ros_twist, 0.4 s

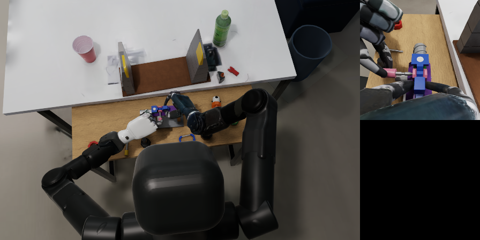R 449 18 99, 3 83 -56, 100 -1 4, 12, tips -19 99 155, -24 137 168, -25 101 110, -42 106 103, -57 111 98. L 399 39 89, 49 -62 -61, -10 -74 67, 13, tips 7 97 163, 3 128 176, 26 102 112, 42 102 104, 58 110 101. Camera 7 -12 1219, 32 -2 -95, -11 -99 -1

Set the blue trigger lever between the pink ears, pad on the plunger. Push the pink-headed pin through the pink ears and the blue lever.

right_twist: {linear: {x: 0.000, y: 0.000, z: 0.000}, angular: {x: 0.00, y: 0.00, z: 0.00}}
right_gripper: {position: 0.000}
right_thumb: {thumb_x: 0.000, thumb_y: 0.000, thumb_z: 0.000}
right_index: {index_x: 0.000, index_y: 0.000, index_z: 0.000}
right_middle: {middle_x: 0.000, middle_y: 0.000, middle_z: 0.000}
right_ring: {ring_x: 0.000, ring_y: 0.000, ring_z: 0.000}
right_little: {little_x: 0.000, little_y: 0.000, little_z: 0.000}
left_twist: {linear: {x: 0.021, y: 0.000, z: 0.001}, angular: {x: 0.00, y: 0.00, z: 0.00}}
left_gripper: {position: 0.000}
left_thumb: {thumb_x: 0.000, thumb_y: 0.000, thumb_z: 0.000}
left_index: {index_x: 0.000, index_y: 0.000, index_z: 0.000}
left_middle: {middle_x: 0.000, middle_y: 0.000, middle_z: 0.000}
left_ring: {ring_x: 0.000, ring_y: 0.000, ring_z: 0.000}
left_little: {little_x: 0.000, little_y: 0.000, little_z: 0.000}
